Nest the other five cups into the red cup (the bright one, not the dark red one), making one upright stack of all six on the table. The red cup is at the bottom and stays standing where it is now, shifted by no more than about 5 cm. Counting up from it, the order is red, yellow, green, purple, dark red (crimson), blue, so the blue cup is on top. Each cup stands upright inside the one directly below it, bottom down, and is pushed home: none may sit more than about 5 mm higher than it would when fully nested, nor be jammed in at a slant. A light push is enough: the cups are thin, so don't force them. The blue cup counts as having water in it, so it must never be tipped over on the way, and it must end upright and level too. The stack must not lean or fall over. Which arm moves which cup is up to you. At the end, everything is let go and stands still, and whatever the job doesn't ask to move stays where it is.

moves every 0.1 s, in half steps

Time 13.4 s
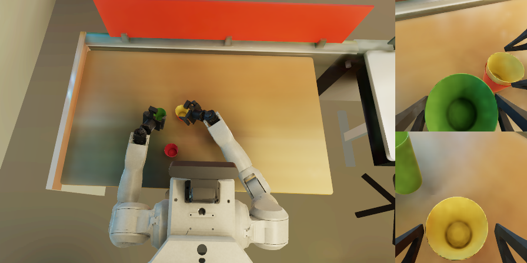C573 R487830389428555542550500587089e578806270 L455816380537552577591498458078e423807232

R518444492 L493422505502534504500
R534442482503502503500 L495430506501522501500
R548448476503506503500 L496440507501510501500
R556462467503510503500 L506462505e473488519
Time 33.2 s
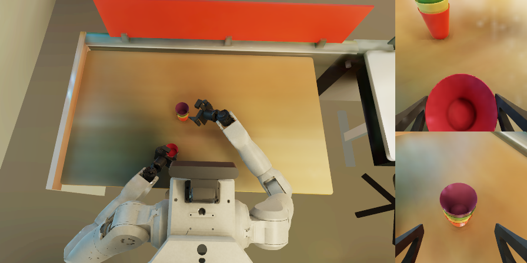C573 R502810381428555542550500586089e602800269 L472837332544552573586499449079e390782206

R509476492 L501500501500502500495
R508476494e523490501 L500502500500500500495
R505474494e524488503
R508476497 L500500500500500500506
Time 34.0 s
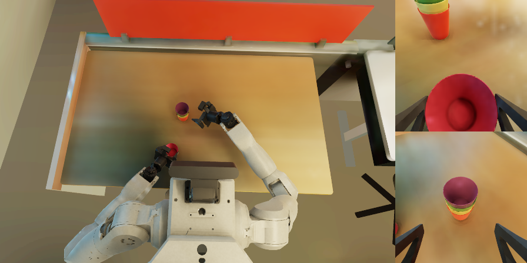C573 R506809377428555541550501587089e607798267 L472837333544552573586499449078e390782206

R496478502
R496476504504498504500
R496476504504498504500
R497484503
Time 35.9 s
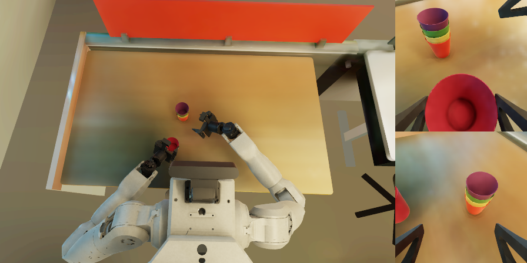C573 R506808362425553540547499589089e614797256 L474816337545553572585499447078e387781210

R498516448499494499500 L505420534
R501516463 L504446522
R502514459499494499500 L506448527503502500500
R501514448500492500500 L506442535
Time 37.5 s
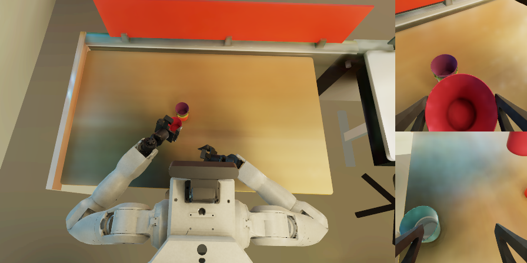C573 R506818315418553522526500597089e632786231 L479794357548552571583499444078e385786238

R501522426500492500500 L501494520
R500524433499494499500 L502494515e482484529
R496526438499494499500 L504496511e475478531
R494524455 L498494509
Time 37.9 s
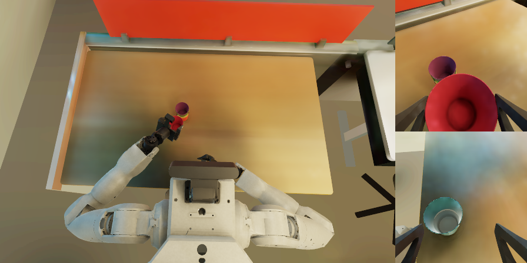C573 R506822303417553519522500598089e635783225 L480794359549552570583498444078e383784242

R495524463 L492492512
R493524472 L499496504
R489522477 Le480480517
R488518487 L500496503e474474520
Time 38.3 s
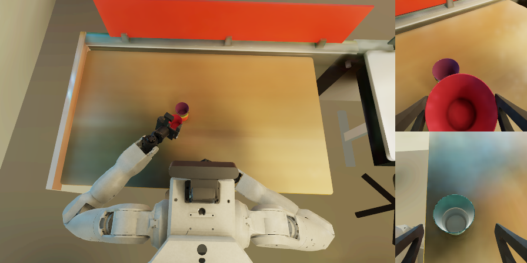C573 R504825298417553518521500598089e635783223 L480794360548552571583498445078e382783243

R490518491 L496496502
R491516495 L495494506
R493514499
R492514501 Le481480515
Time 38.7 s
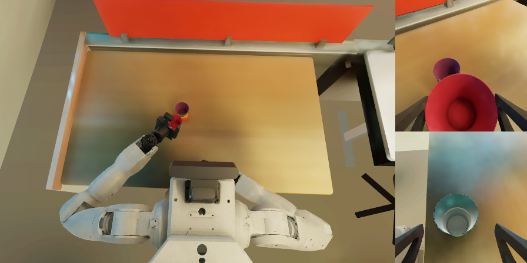C573 R503828298417553518521500598089e634784222 L480793360548552571583499445078e379780245

R490514499 Le478476518
R491514498
R493510502 L496498502
R496508502
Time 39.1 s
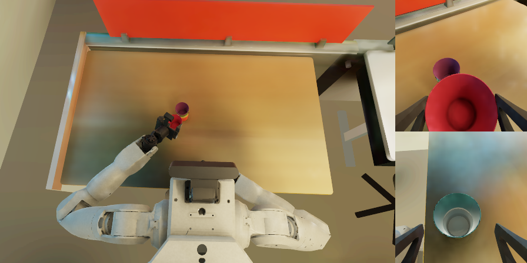C573 R501830298417553518522500598089e632785222 L480793360548552571583499444078e377778246

R497504500 Le492490509
Le491490508
hold
hold
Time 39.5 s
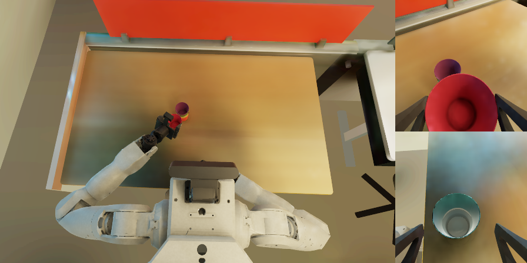C573 R501830298417553518522500598089e632785222 L479793361548552571583499445078e377777247

hold
hold
hold
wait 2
R497504500 L503502508
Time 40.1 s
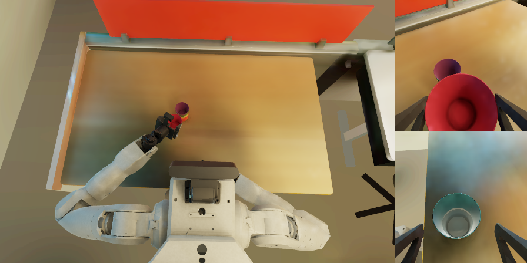C573 R501830298417553518521500598089e632786222 L480793360548552571583499445078e377777248

R494510500 L505502515
R486518501 L511500536
R480522501 L516498551
R478520504 L522496565e527516564
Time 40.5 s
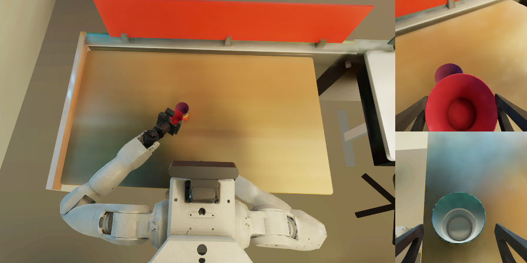C573 R498834297417553518521500598089e629788222 L482794367548552571583499445078e380780253

R479518503 L521494570e527512569
R482512505 L522496575
R485510505 L519498578
R486506506 L523508571
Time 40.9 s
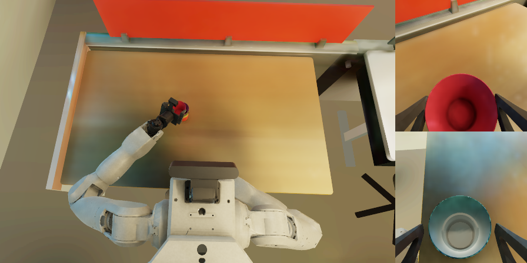C573 R495837298417553518521500598089e626790223 L485794381547551572584499445078e385783264

R488506505 L525522559
R488506505 L517538547e521502540
R488504505 L512544538e513500530
R489504504 L506548521
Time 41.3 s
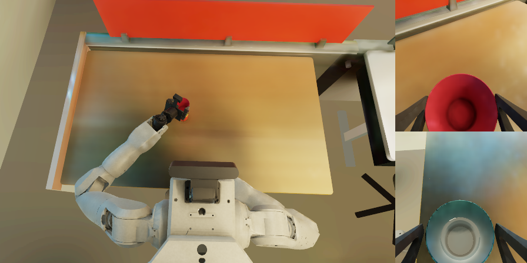C573 R492838298417553518521500598089e624792223 L488803389548552571583499445078e390784271

R490502505 L499548513
R495502503499498499495 L502542504
R499502501499498499495 L507542495
R502500504501500499492 L503532497
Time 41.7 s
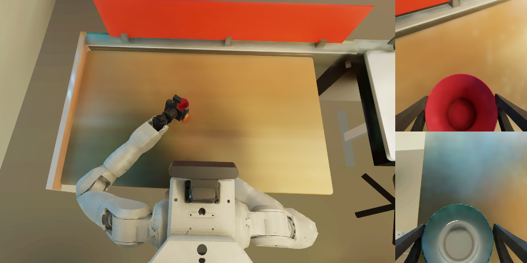C573 R491838299417553518521499598083e623793224 L488809391547551572584500445078e391785271

R501500501500500500492 L503530497
R501500499499500499492 L503526497
R501500499499500499495 L504522496
R500502500500500500495 L504518496
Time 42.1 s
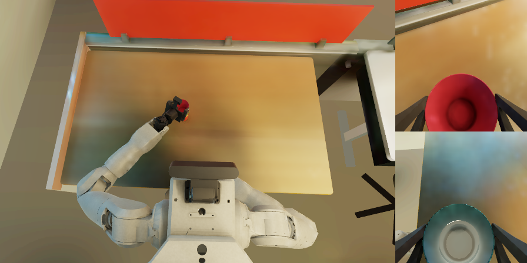C573 R491838299417553518521499598079e623793224 L488813391547551572584500445078e391786270

L503520497
R500500500500500500506 L504520498
L504518498
L501516496
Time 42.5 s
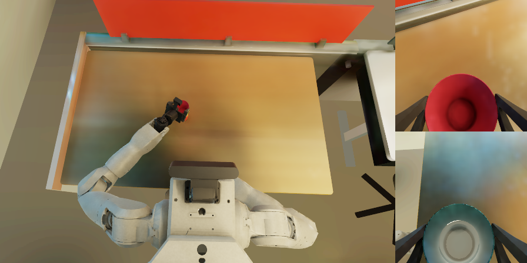C573 R491838299417553518521499598079e623793224 L488816391547551572584499445078e392786270

L498514493
L500510494
L501508496
L500504497
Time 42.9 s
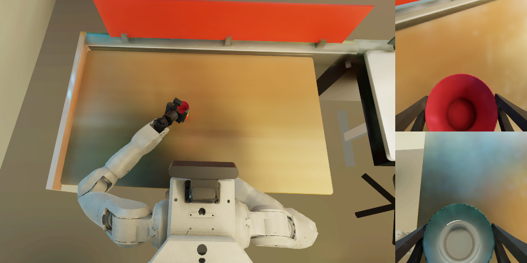C573 R491838299417553518521499598079e623793224 L488817390547551572584499445078e392786269

L500504497
L501504499
L501504499
L500504497
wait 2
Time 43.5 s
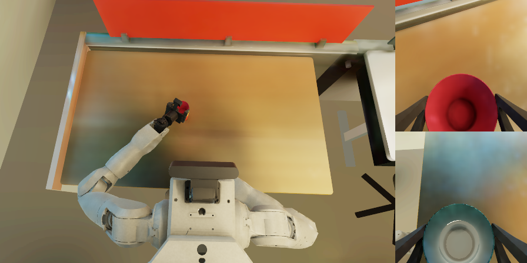C573 R491838299417553518521499598079e623793224 L488817390548551572584499445078e392786269

hold
hold
R503490500 L497496503499500501514
R504480501 L496490507499500501512
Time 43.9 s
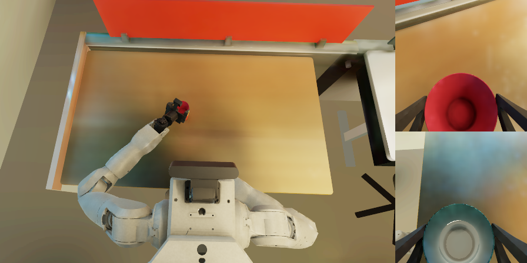C573 R492838299418554518521500598079e623793224 L488818390548552571583499445084e392786269

R505458507 L495486506500500500509
R502436513 L495482503
R499422526 L493482502
R501424535501504501500 L494480500
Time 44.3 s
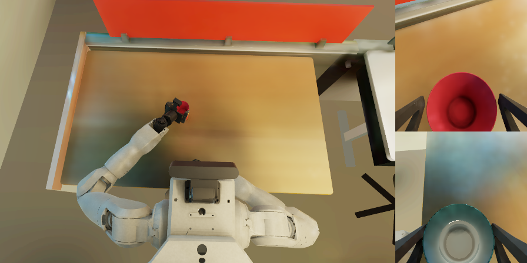C573 R492828301418554518522501598079e624792226 L487817390548552571583499445089e391786269

R501426541 L494484498
R500426540503506503500 L494482498
R497424540503508503500 L493482499
R498424541503510503500 L493480499
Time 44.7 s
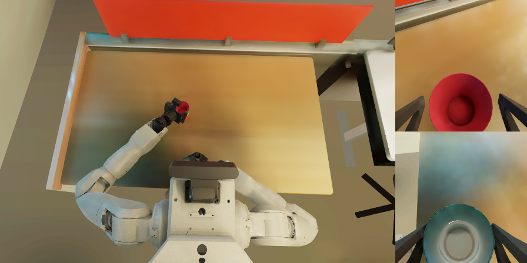C573 R493815309419555522526500596079e623793230 L487814389548552571583499444089e390785269

R496444529500506503500 L494482500
R496444531502506504500 L490476494
R499438534501508501500 L485472490
R500428543503510503500 L482466487
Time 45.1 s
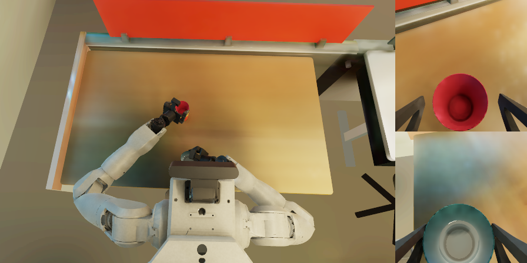C573 R494806315421555526532501595079e620796233 L485810387548551571583499444089e387784267

R497428551503510503500 L468464479501490501500
R499436555503510503500 L456462469501484501500
R498456538503506503500 L470478471500490500500
R498462544503506503500 L465490467499488501500
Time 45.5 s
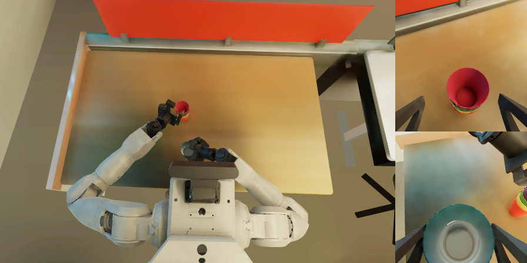C573 R494796324422554531537500593079e615799239 L479804382542551575587499451089e383781261

R500464554499508501500 L450486466499480501500
R501462571501510501500 L443482455500478500500
R500462578504512504500e478508558 L442492451500478500500
R502474574503510503500e485502556 L439498451499476501500e484494430
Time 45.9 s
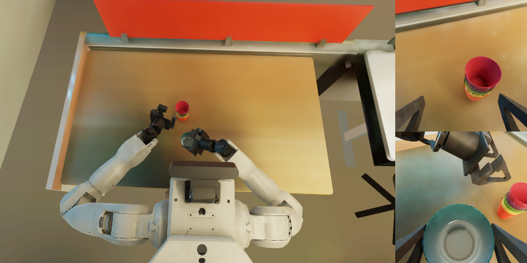C573 R494791336424554536544501590079e611801247 L467802375530551580594500465089e379779251

R505480576503510500500 L442498451499476501500e489494431
R504486573503508500500 L445500454500478500500
R500484567501506501500 L453502453499480499500
R502490555 L457500464497482500500
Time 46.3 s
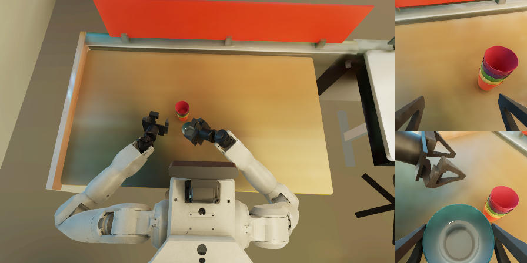C573 R496790349427555541549500587079e608801256 L457802367517552584598500480089e376777240

R502490549501504501500e503490542 L463494472500486500500
R499490537e512486538 L475496477501490499500
R502490534 L473496482501492501500e497494470
R505492528 L479498484
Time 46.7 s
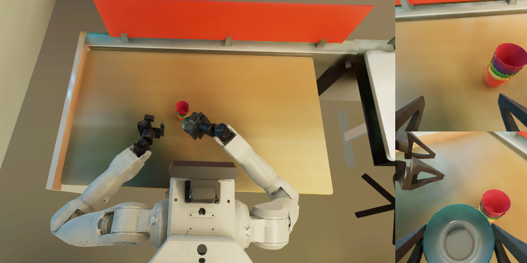C573 R496790356427555541549500587079e608799262 L451801363512552585599500486089e375775235

R503492524 L482494487500496500500
R501492520 L487496488
R498490517e517484526 L487494491
R498490517e521480527 L487494494e500498484
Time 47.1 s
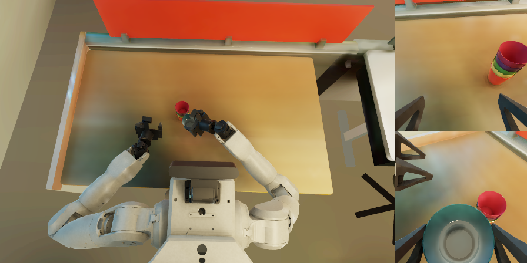C573 R495790359426554540549501587079e609798265 L448801361511552585599500488089e374773232

R503490518 L487494494e502500483
R508492521 L491496492
R502494515 L495498490
R499492510e514488515 L497496497
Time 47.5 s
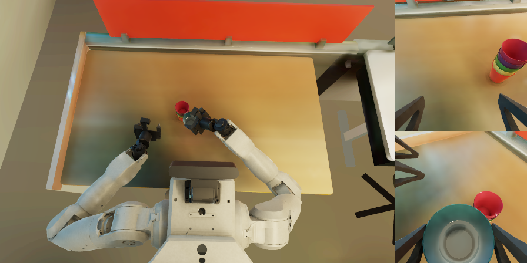C573 R496790361427555541550501587079e611796268 L447801359511552585599500488089e374773229

R498490506e515488513 L499492501
R500490503 L499492501
R504492504 L500492503
R500492503 L499492504
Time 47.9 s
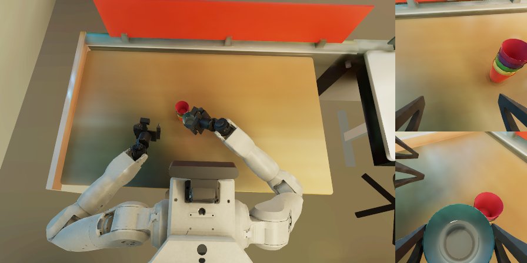C573 R496790361427555541549501587079e612795270 L447801359511552585599500488089e373773229

R500492503 L499494501
R500492503 L499496501
R501494501
hold
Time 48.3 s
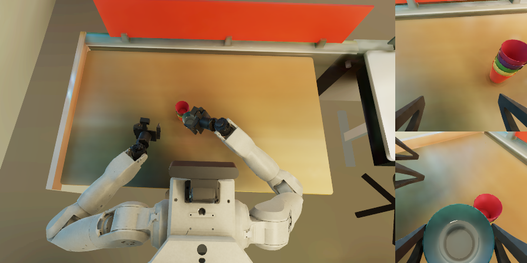C573 R496789362427554541549500587079e612795270 L447800359511552585599500488089e373773229

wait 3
R496502507
R491504513
R482504532
R473502546e485488551
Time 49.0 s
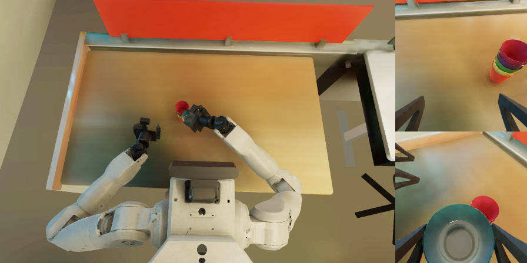C573 R495789366427554542549500587079e611794273 L447800359511552585599500488089e373773229

R467500559e481484563
R470496567
R472498571
R464504564
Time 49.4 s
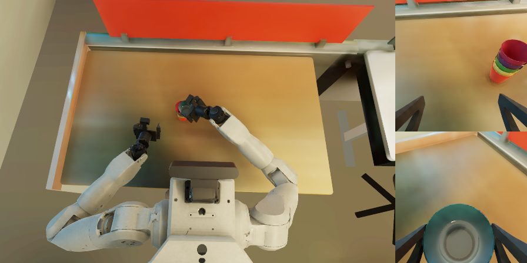C573 R490790379428554543551499586079e606792284 L447800359511552585599500488089e373773229

R464518556
R466526553e479482548
R476540543e489484536
R484548534
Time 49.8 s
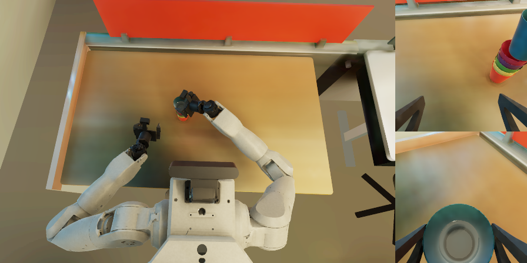C573 R484796388426553541549500587079e602790291 L447800359511552585599500488089e373773229

R497550524
R495556506
R494552498
R494544495
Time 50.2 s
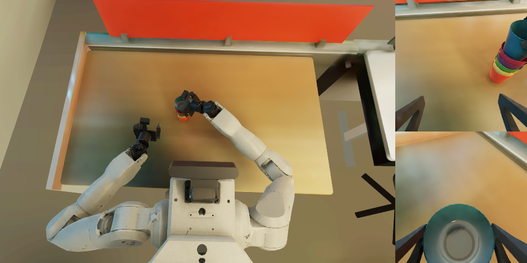C573 R484805391427553543550499586079e601790291 L447800359511552585599500488089e373773229

R495536493
R495532493
R495526493
R496524496
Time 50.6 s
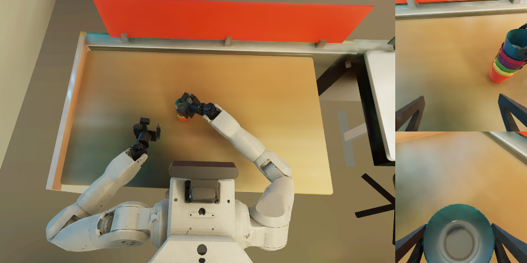C573 R484810391427554543550499586079e600791290 L447800359511552585599500488089e373773229

R494522495e504498501
R494520495e504498501
R497516495
R501514501
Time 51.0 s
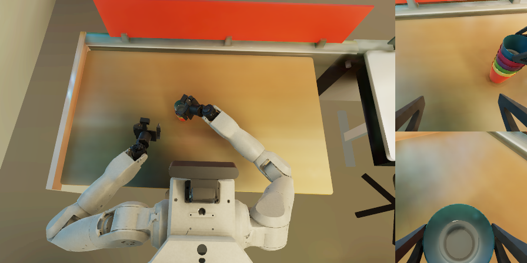C573 R483813389426553542549500587079e600791290 L447800359511552585599500488089e373773229

R504516498
R505518497
R504516496
R504512496
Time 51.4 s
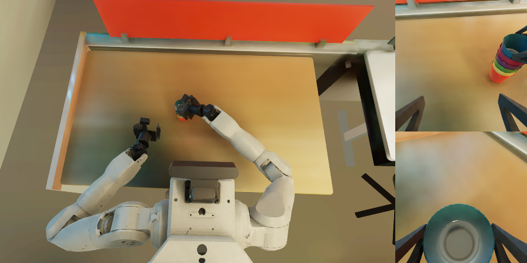C573 R483813390426552542549499587079e601791290 L447800359511552585599500488089e373773229

R501510496
R501510496
R501510496
R501510496
R501510496
R503508497
R501508496
R501508499
R501506499
R501506499
R501504499
R501504499
R501504499
R501504499
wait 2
R500498503500502500514
R502492507500502500512
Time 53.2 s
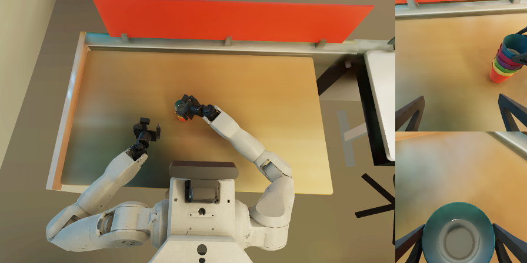C573 R484815390427554542550500587085e601791290 L447800359511552585599500488089e373773229

R502484507499500501509
R501466508
R502462507
R503460508
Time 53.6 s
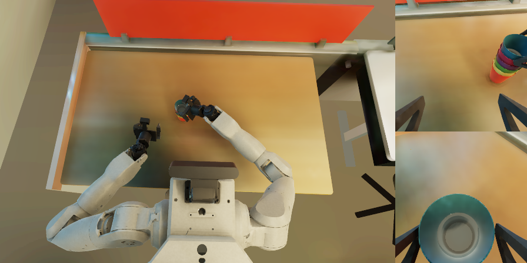C573 R486816389428556541550501586089e601791289 L447800359511552585599500488089e373773229

R503454505504500504500
R502452504504500504500
R507444501504500504500
R513438498
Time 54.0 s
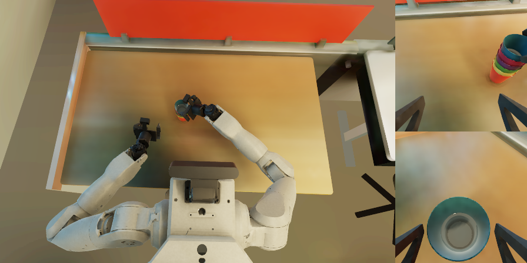C573 R487811388428555541550501587089e604790289 L447800359511552585599500488089e373773229

R526426491504500504500
R536420484
R543422479
R544432475e557472489
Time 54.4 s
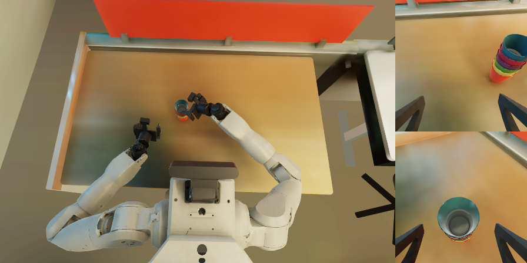C573 R494799384427555542550501587089e611787287 L447800359511552585599500488089e373773229

R537446477e552472493
R533452484
R521456494
R508462497
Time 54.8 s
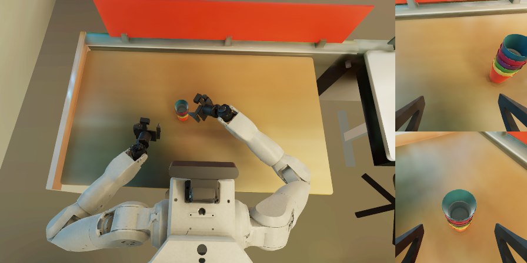C573 R501794381428555542550500587089e619784285 L447800359511552585599500488089e373773229

R499472499
R496478502e509490508
R496480504e506490508
R496478504
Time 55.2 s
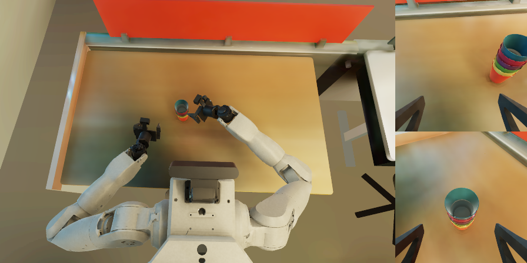C573 R501795379428556541550501587089e620783285 L447800359511552585599500488089e373773229

R496472507504498504500
R495472506504498504500
R496478507
R497490503
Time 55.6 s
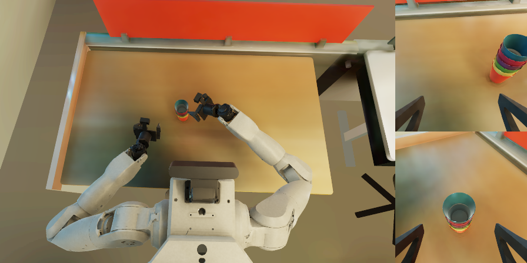C573 R501791381427554542550500587089e620782286 L447800359511552585599500488089e373773229

hold
hold
hold
hold
